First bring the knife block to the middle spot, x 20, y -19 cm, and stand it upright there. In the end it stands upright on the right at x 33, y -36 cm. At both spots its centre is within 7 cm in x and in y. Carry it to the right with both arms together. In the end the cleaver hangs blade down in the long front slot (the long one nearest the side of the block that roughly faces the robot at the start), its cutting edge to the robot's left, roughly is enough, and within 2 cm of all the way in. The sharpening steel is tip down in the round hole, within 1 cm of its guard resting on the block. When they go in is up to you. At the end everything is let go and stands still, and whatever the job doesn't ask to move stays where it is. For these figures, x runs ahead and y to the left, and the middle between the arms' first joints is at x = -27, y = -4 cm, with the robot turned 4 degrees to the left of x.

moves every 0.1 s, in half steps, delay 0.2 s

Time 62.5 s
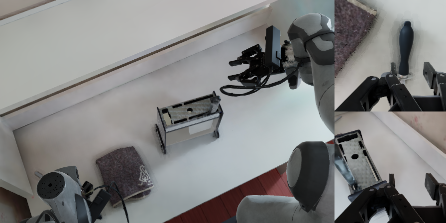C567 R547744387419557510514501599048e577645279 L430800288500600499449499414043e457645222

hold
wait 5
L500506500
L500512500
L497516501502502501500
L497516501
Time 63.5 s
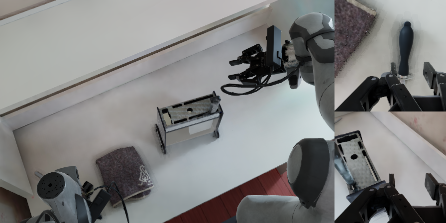C567 R548744387418556510513501599048e578645280 L430800288500600499449499414043e457645222

L497516501
L499516502
L499518504
L497512503
L497510503
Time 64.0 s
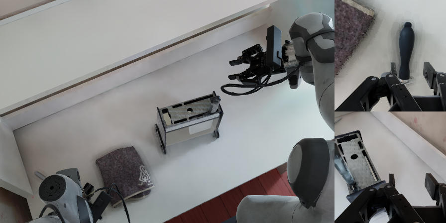C567 R548744387418556510513501599048e578645280 L430804287500600500448500415043e456646227

L497512501502502501500
L499516502
L499512502
L499510502
L499512502
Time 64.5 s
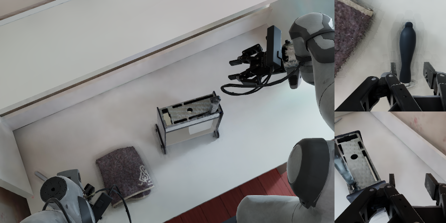C567 R548744387418556510513501599048e578645280 L429807287500600500447500415043e455647231

L499516502
L499518504
L499516504
L499514504
L499514504
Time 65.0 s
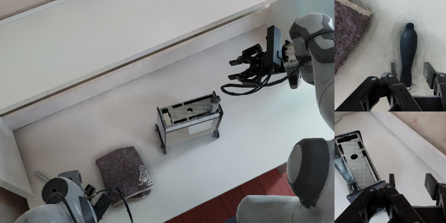C567 R548744387418556510513501599048e578645280 L429809287500600501447501415043e454648235

L499514504
L499514502
L499512502
L499510502
L499510502
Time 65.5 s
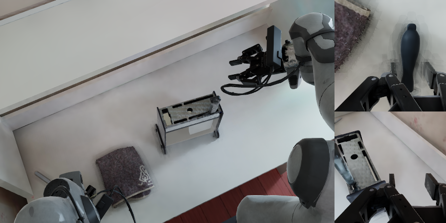C567 R548744387418556510513501599048e578645280 L429813287500600500447500415043e454650240

L499508504
L499508504
L499508502
L499510502
L499510502
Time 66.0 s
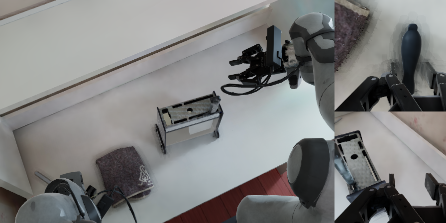C567 R548744387418556510513501599048e578645280 L429814287500600500447500415043e453650243

L499510504
L500500500
hold
hold
hold
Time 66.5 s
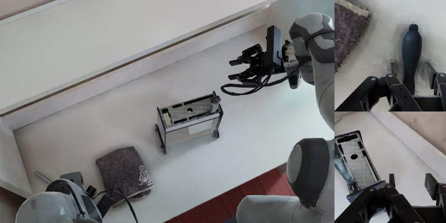C567 R548744387418556510513501599048e578645280 L429815288500600501447501415044e453651243

hold
L500496500500500500460
L500492500500500500460
L500494500500500500460
L502498501500500500470
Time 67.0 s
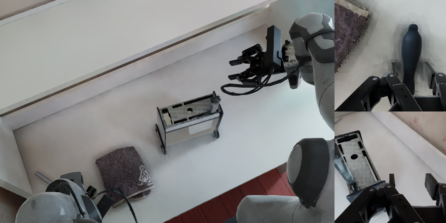C567 R548744387418556510513501599048e578645280 L429814288500600501447501415041e453651243

L500502500500500500480
L500502500500500500480
L500502500500500500480
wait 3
L503468499
L503434497
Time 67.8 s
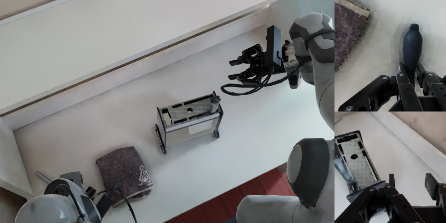C567 R548744387418556510513501599048e578645280 L429813288500600501447501415019e454649239

L509402497497496495490
L509398492495494490490
L514398496490492484490
L519390500488490479490
L521382499485488474490
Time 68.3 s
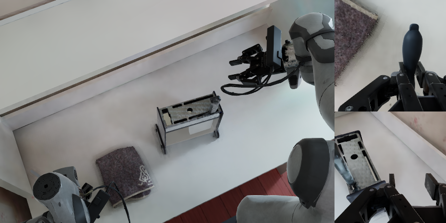C567 R548744387418556510513501599048e578645280 L431795287505600498450501413019e458645215

L520382498485488474490
L520386498485488476490
L520386498485488476490
L521388500487488475490
L520390502489488475490
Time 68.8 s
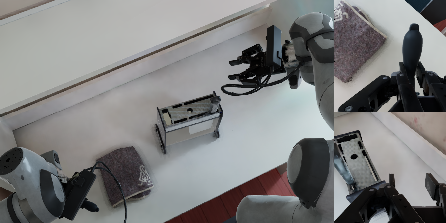C567 R548744387418556510513501599048e578645280 L437766286527596488460499408019e461646197

L525398506489486475490
L528404511491486476490
L534414519493484477490
L538418525493482475490
L544424533498482474490
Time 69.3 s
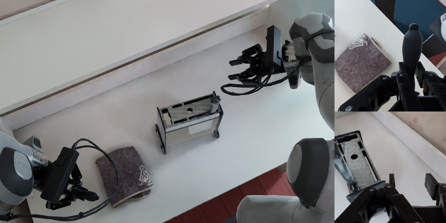C567 R548744387418556510513501599048e578645280 L443740288549586484472499404019e461647196

L544428539500480475490
L551436544500478475490
L555440550502476473490
L553454551503478478490
L548464547504478480490
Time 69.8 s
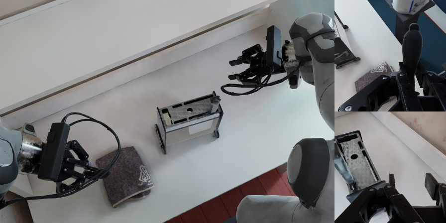C567 R548744387418556510513501599048e578645280 L456722299570572495490502400019e460646197

L544472539505482485490
L544472539507482483490
L547472545506480483490
L547476545505480485490
L547476545505482485490
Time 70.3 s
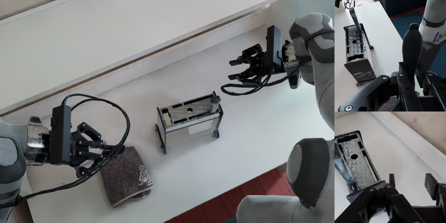C567 R548744387418556510513501599048e578645280 L468713311580558512509507401019e460647196

L547472545506480483490
L545474544506480483490
L545476542507480485490
L547472545507480483490
L545474542506482483490
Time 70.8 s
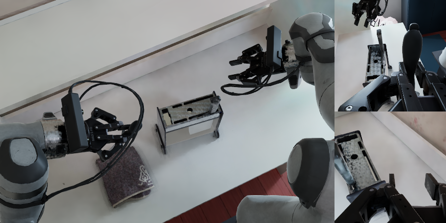C567 R548744387418556510513501599048e578645280 L479708323584545529528508404019e461647194

L545474544506482483490
L546472546507480483490
L547472545507480485490
L545474542507480483490
L544470546508480482490
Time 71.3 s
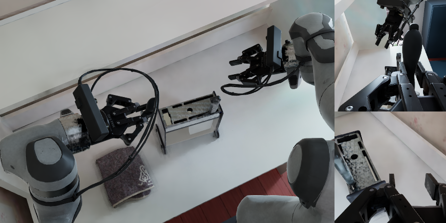C567 R548744387418556510513501599048e578645280 L491701336583531546546508411019e461647194

L545474544507482483490
L546476546505482485490
L543470550506480483490
L543470548507482483490
L545476548507482483490
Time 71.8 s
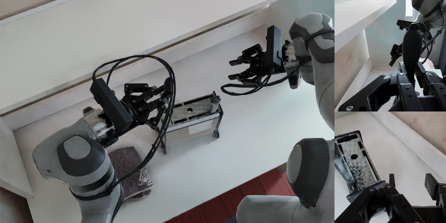C567 R548744387418556510513501599048e578645280 L502696347578516561561504421019e462647196

L543476550507480483490
L534482536506484489490
L528500524504492493490
L518512516504496495490
L522520518504496495490
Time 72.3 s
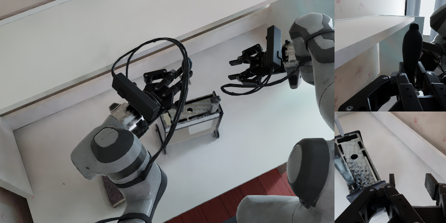C567 R548744387418556510513501599048e578645280 L513692358569504573573499431019e464645204

L520514511
L511506506
L508508502
L508506502
L508506502
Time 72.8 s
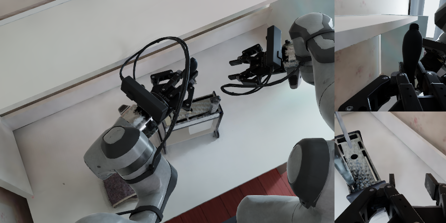C567 R548744387418556510513501599048e578645280 L517698361567502574574498433019e465645209

L506504502
L506506502
L506502502
L504496501
L502492501
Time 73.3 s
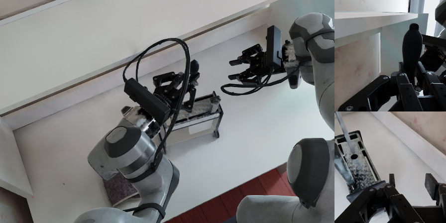C567 R548744387418556510513501599048e578645280 L518701361567502574574498433019e465645211

L502490501
L502492501
L501494498
hold
hold
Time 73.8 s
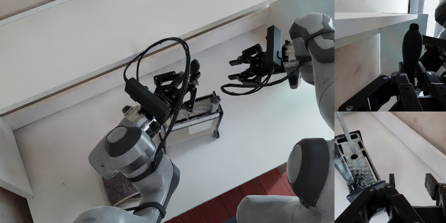C567 R548744387418556510513501599048e578645280 L519701361567501574574498433019e465645212

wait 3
L499504497
L496510494
L496510494
L498508499
L499510502
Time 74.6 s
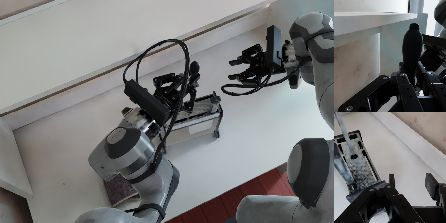C567 R548744387418556510513501599048e578645280 L518702361567501574574498433019e465645211

L501512503
L501514503
L499512502
L499512502
L499506502
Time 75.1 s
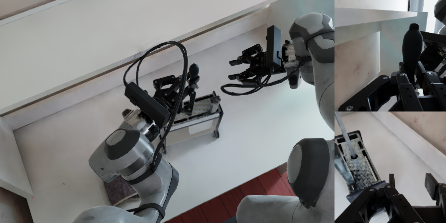C567 R548744387418556510513501599048e578645280 L518704360567501574574498433019e465645212

hold
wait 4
L499532502
L499560502
L500556500
L500548500
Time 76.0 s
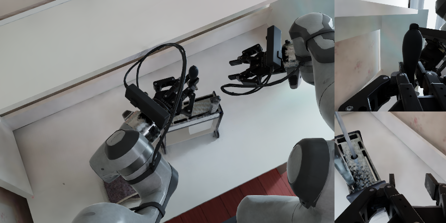C567 R548744387418556510513501599048e578645280 L518709361567501574574498433019e465645215

L500554500499500502490
L502554501
L499552504
L499554502
L501552498
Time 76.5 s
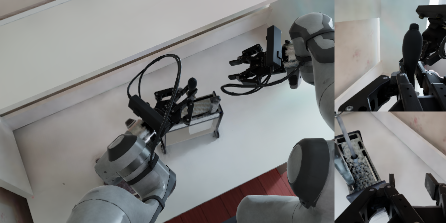C567 R548744387418556510513501599048e578645280 L518724361567502574574498433019e466645225

L500550500498500499490
L498548499
L500550500
L501544503
L499532502
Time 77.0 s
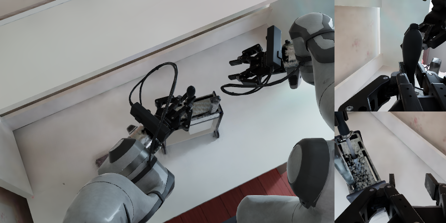C567 R548744387418556510513501599048e578645280 L518738361567503574574498433019e466647234

L502530501
L500526500
L500520500
L500516500
L500510500
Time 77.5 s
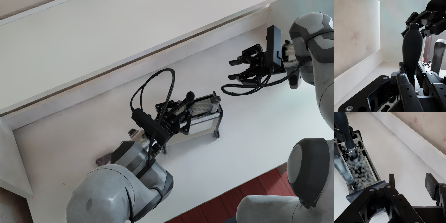C567 R548744387418556510513501599048e578645280 L518746362567503574574498433019e466649241

L500508500
L500510500
L501516498
L500514500
L500506500
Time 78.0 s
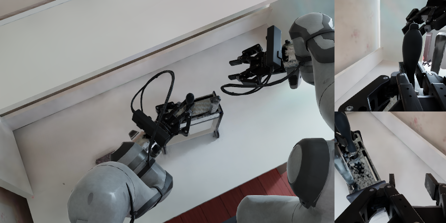C567 R548744387418556510513501599048e578645280 L518749362567503574574498433019e466650244

hold
hold
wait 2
R500500500500500500460 L501500498500500500526
R500500500500500500460 L501500498500500500526
R500500500500500500460 L501500498500500500526
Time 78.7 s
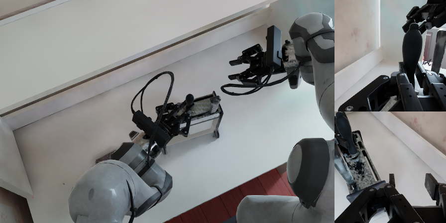C567 R548744387418556510513501599047e578645280 L518751362567503574574498433019e466651245

R500500500500500500465 L500502500499500502517
R500500500500500500475 L500502500499500502508
R500500500500500500485
R500500500500500500495
hold
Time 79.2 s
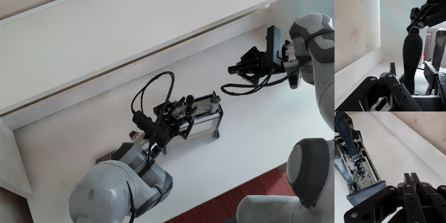C567 R548744387418556510513501599003e578645280 L518750361567503574574498433045e466651245

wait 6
R501512492512496495500 L480494479
R502526486523492493500 L459488457
R502528482521494492500 L455484450
R502526480526492492500 L459490459501508504500
R502528480533488490500 L457500471500514513500
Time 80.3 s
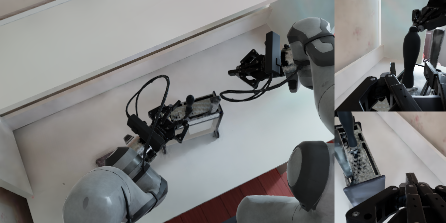C567 R548748386420558513509491599000e577645279 L513749357567504574574498433045e465649241

R502538473535488490500 L443504481502522520500
R502540475533490490500 L446506485503526524500
R503536478533490490500 L454512493501528523500
R501536477535488488500 L454514498500526525500
R504536476535488490500 L456516498500526525500
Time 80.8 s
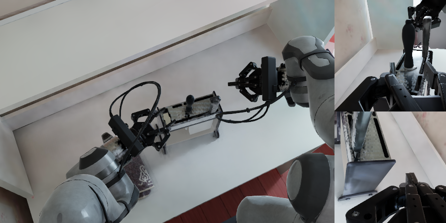C567 R549757380423560522497463593000e576645274 L501750351577514563562511422045e461648236

R504536476535488490500 L454516498500526525500
R501536477533488490500 L459528497499526523500
R497536476531490489500 L463536497500524521500
R488530479523492493500 L480544498500516513500
R480526483516496497500 L487548500502510507500
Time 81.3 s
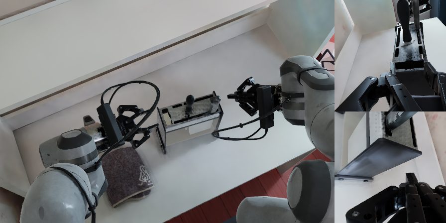C567 R550766374426560531481437576000e576645271 L489755350584533544538524410045e458649240

R476518490509498499500 L500554500
R477516493 L506548502
R481510494 L510538503
R487508496 L510528503
R490506497 L505520504
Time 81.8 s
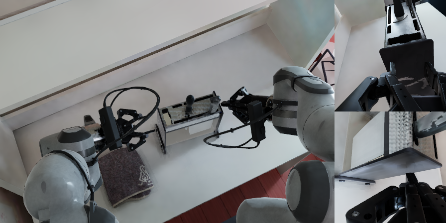C567 R545772371426558535477431568000e576645272 L487768350585537539530526408045e456653250

R496504499 L509512505
L513508504
L515508505
L513510506
L513508506
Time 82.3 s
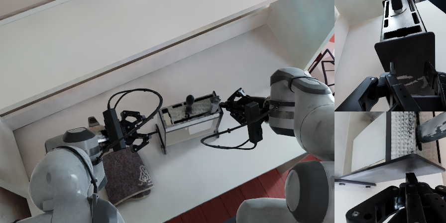C567 R544773370426558535477430568000e576645272 L490772351585537538530526408045e456655253

L513508506
L511506504
L506504502
hold
hold
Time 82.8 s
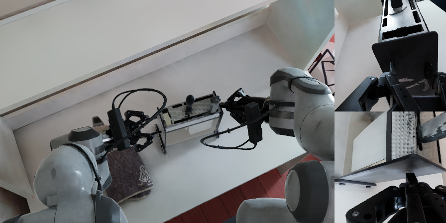C567 R543773370426558535477430568000e575645272 L492774352585537539530526408045e457656255

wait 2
R494500498 L506500502
R489500496 L511500504
R485500495 L515500505
R483498494 L513500506
R478498491 L517498506
R474498489 L521498507
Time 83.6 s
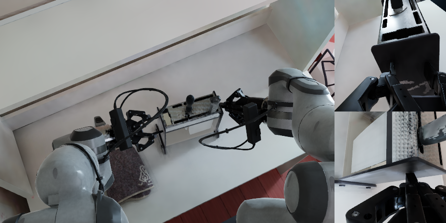C567 R543773370427558535478430568000e575645272 L493774352585537539531526409045e457656255

R471498486 L523498507
R467498485 L523498507
R466498483497494503500 L523498506
R464498482497494503500 L522498505
R464498482496494505500 L522498505
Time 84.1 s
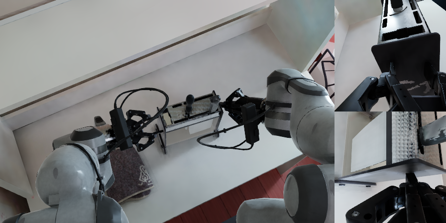C567 R543773371429559538478430568000e575645271 L493775352584537539531526409045e457656255

R464482480498494506500 L522480505
R466464481498492506500 L520464504
R468450488498492506500 L524448510
R470448495496494505500 L530440516
R476464509496494505500 L534452530
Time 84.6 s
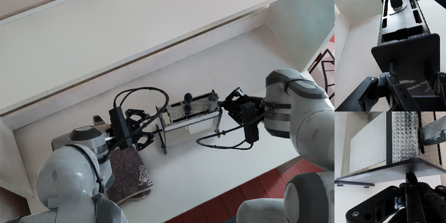C567 R542770371429559538478430568000e575645268 L493772353584538540531527409045e457655254

R481472521496492505500 L537462541
R483482539498492506500 L546474559
R485492546498494508500 L549484569
R487494553498494508500 L551490575
R485492554498492508500 L551488575
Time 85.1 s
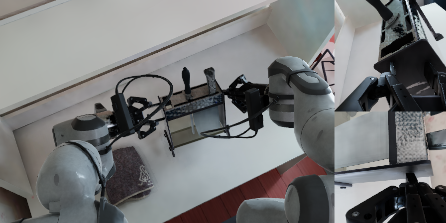C567 R545763379429560538477430568000e575645268 L495765362583538540531527409045e458655253

R478490535498492506500 L545484555
R481492534496492505500 L545484555
R483492539496492505500 L546484559
R483492541498494508500 L545484563
R482494543498494508500 L545486563
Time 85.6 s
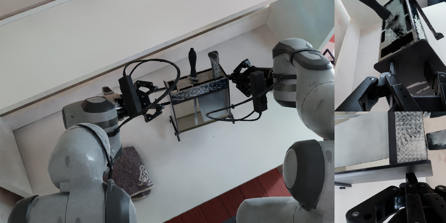C567 R549763394429560538477430568000e576646283 L500766376584538540531527409045e459661263

R482492543498492506500 L545484563
R480488536498492506500 L543482556
R483498532496494505500 L549488556e513530532
R493502529 L561488572
R470502520496492505500 L548498551
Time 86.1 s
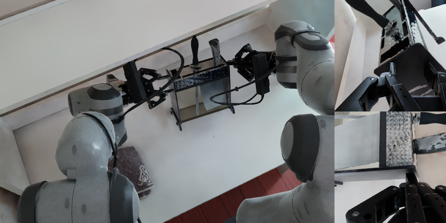C567 R552763408428559537478430568000e577649295 L503766389584538540531526409045e460667270

R456500500496492505500 L536488524e508514513
R471504499497494503500 L550488533
R466504495496492505500 L540492526
R464504501496490507500 L536494524
R467504498496492505500 L536494520
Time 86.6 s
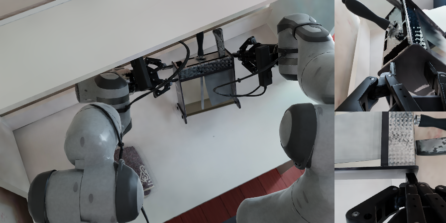C567 R555765415430560539478430568000e578651301 L506767398584538540531526409045e461673276

R470504495497494503500 L546492519e513514513
R478504497 L555494524
R459504489498492506500 L536496518
R455506490498490508500 L530498512
R458504486498490508500 L529498509
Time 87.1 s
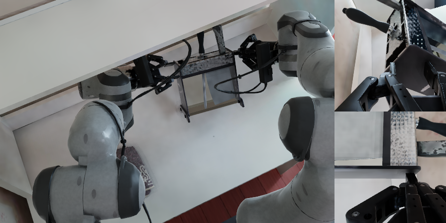C567 R557767419430560539478431568000e579652305 L507769401584538539531526409045e461676278

R459502483496490505500 L530496505
R463500478496492505500 L529494501
R463500478496492505500 L528494499
R463500478496492505500 L528494499
R463500478497492503500 L528494499
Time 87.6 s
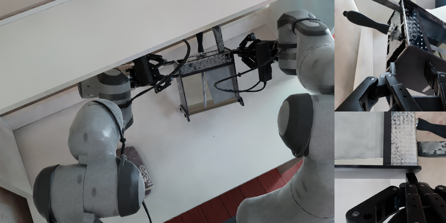C567 R556767420429559538478430568000e579653306 L507769403584537540531526409045e461677279

R465498478497492503500 L527494500
R465498478497492503500 L527494500
R465498478496492505500 L527494500
R465498478496494505500 L527494500
R464498480496494505500 L527494500
R464498480497492503500 L529492501
R464498480499492504500 L529492501
R464500480497492503500 L529496501
R464504480496494505500 L529498501
R464506480496494505500 L527500500
R464508480497492503500 L527504500
R463508479497492503500 L527504500
R500500500500500500500 L500500500500500500500
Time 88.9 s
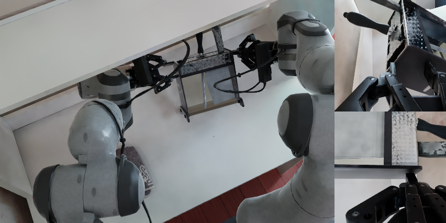C567 R556768420429559538479430568000e579653307 L507770402584537540531526409045e461677279

R500500500 L500500500
hold
hold
hold
hold
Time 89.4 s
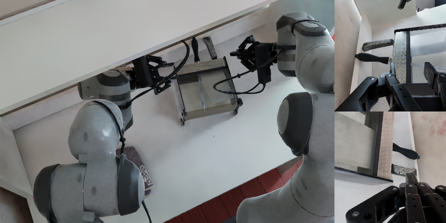C567 R556770419429559538478430568000e579654307 L506772402584538539531526409045e461678280

hold
R507512498484500497500 L492518499494504504486
R514524496470502496500 L483540501487506508486
R517530499464500495500 L478554503484508510488
R515530499466500495500 L481550506487508508500
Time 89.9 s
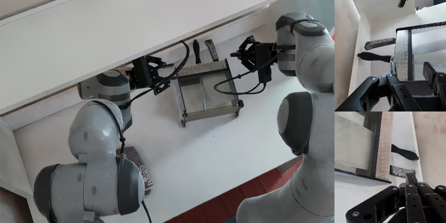C567 R556770419429561536479433571000e579654308 L506772402584539539531526408043e461678280

R516530495464500495500 L489550503490506505500
R514528496464500495500 L495550503492504504500
R513532498468500496500 L500554500495504503500
R511536499472500497500 L501552503496502505500
R507540498480500498500 L503548503497502503500
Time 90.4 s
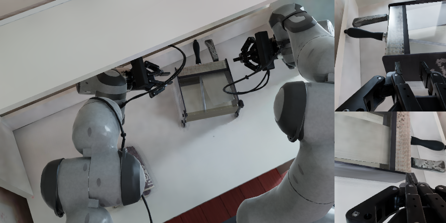C567 R561779418433573513477463590000e580659317 L502787402583547530524517405031e461687286

R502542501484500497500 L506548502
R500544500486502498500 L513538504
R500542500486500498500 L517526506499500502500
R502526501492500498500 L515512507
R500520500494500498500 L507504504
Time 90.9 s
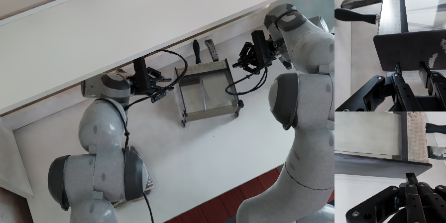C567 R562790417434575501478479595000e580666325 L504799402583549528523516404031e461695289

R497518497494500498500
R497524497492500498500
R497518501
R496508501
R492508498
